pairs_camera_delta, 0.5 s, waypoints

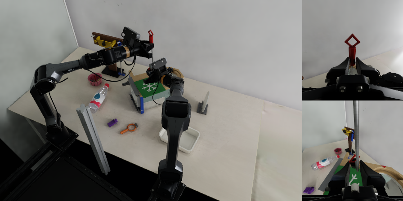R -5 -154 1126, -55 -37 74, 81 -44 38, 25. L -5 -255 969, 74 -36 57, 66 55 -51, 17. Camera 993, 0 -66 -75

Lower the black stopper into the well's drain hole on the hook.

R: position x=+10 y=+10 z=-5 rotation rx=+0.1 ry=+0.1 rz=+0.1 grip=-25 | L: position x=+0 y=+0 z=+0 grip=-17
